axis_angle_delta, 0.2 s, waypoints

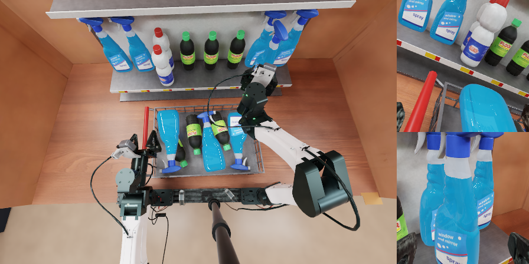R 461 -221 284, 88 -48 -4, -47 -88 4, 76. L 243 246 202, 100 -2 -5, 0 -91 42, 93. Camera 64 27 792, 30 1 -95, -2 -100 -1

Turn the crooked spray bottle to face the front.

right position: 2.1 -0.1 1.3; rotation: 0.15 -0.58 -0.80 2.8; gripper: 7.6
